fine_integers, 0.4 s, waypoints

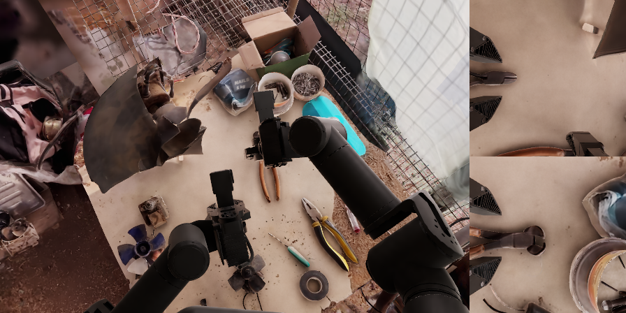R 534 4 19, 29 10 -95, 31 -95 -1, 55. L 368 85 17, 47 17 -87, 35 -94 1, 46. Camera 141 17 920, 38 7 -92, 16 -99 -1
53359,439,1925,-30134,-4702,-4786,5535,36797,8492,1732,-29097,-5210,-7766,4592

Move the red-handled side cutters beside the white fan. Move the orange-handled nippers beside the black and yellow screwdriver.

53584,56,1700,-30233,-4814,-4842,5529,36869,8647,1507,-29056,-5181,-7750,4597
